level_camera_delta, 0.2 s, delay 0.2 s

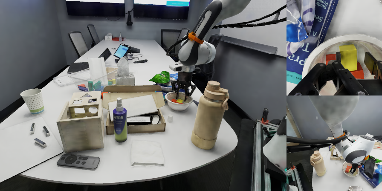R 231 405 786, -1 100 -3, 84 0 -54, 46. Camera 449, 1 45 89, 100 -2 0

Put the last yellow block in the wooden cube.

R499517506503501498499
